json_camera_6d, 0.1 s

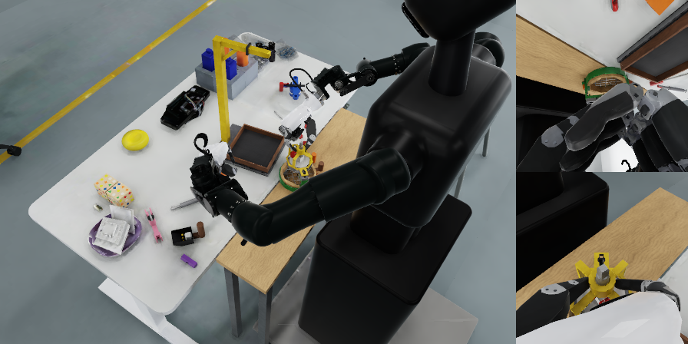R 133 -69 1340, 14 99 -1, -98 14 -13, 25, tips -15 121 191, -16 173 200, -26 128 150, -48 134 143, -69 139 137. L -68 -18 1273, 66 24 71, -24 -83 51, 21, tips 57 134 191, 60 178 201, 60 135 146, 80 139 136, 101 145 128. Camera 1143, 0 -62 -78
{"right": {"position": [0.133, -0.069, 1.340], "rotation": [0.132, -0.030, -0.991, -0.981, 0.137, -0.135], "gripper": 0.025, "thumb": [-0.015, 0.121, 0.191], "index": [-0.016, 0.173, 0.200], "middle": [-0.026, 0.128, 0.150], "ring": [-0.048, 0.134, 0.143], "little": [-0.069, 0.139, 0.137]}, "left": {"position": [-0.068, -0.018, 1.273], "rotation": [-0.708, 0.508, 0.491, -0.239, -0.826, 0.510], "gripper": 0.021, "thumb": [0.057, 0.134, 0.191], "index": [0.060, 0.178, 0.201], "middle": [0.060, 0.135, 0.146], "ring": [0.080, 0.139, 0.136], "little": [0.101, 0.145, 0.128]}}

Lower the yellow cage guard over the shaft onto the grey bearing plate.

{"right": {"position": [0.134, -0.064, 1.344], "rotation": [0.130, -0.036, -0.991, -0.981, 0.139, -0.133], "gripper": 0.000, "thumb": [-0.015, 0.121, 0.192], "index": [-0.016, 0.173, 0.200], "middle": [-0.026, 0.128, 0.150], "ring": [-0.048, 0.134, 0.143], "little": [-0.069, 0.139, 0.137]}, "left": {"position": [-0.068, -0.018, 1.273], "rotation": [-0.707, 0.508, 0.492, -0.238, -0.826, 0.511], "gripper": 0.024, "thumb": [0.057, 0.134, 0.191], "index": [0.060, 0.178, 0.201], "middle": [0.060, 0.135, 0.146], "ring": [0.080, 0.139, 0.136], "little": [0.101, 0.145, 0.128]}}
